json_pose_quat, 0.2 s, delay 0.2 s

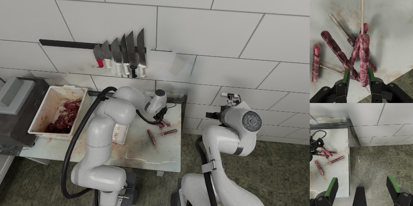R 353 -313 557, 51 0 -86, 0 -100 0, 91. L 522 -8 114, -6 -5 -100, 75 -66 -1, 39. Camera -92 -1 1356, 52 4 -85, 10 -100 2
{"right": {"position": [0.353, -0.313, 0.557], "rotation": [0.000, -0.964, -0.001, -0.265], "gripper": 0.091}, "left": {"position": [0.522, -0.008, 0.114], "rotation": [0.010, 0.909, 0.415, -0.039], "gripper": 0.039}}

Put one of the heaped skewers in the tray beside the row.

{"left": {"position": [0.532, -0.013, 0.106], "rotation": [0.012, 0.908, 0.418, -0.024]}}
